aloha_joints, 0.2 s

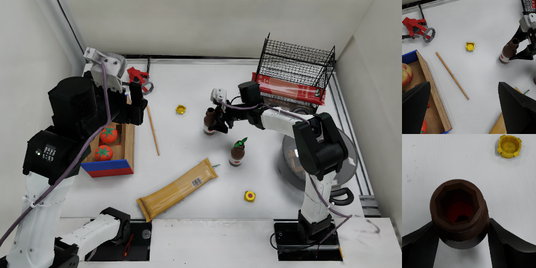R joints 25 114 71 4 -48 -33, 394 0 74, 16 89 -44, 99 -17 1, 50. L joints -21 58 92 -54 -2 0, 254 218 406, 89 -31 -34, -32 -95 1, 74. Camera -155 46 951, 49 -1 -87, 0 -100 1
[-0.364, 1.006, 1.608, -0.944, -0.036, -0.005, 0.85, 0.432, 1.994, 1.236, 0.062, -0.836, -0.580, 0.57]

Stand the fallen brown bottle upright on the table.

[-0.364, 1.006, 1.608, -0.944, -0.036, -0.005, 0.86, 0.434, 2.047, 1.227, 0.122, -0.850, -0.590, 0.09]
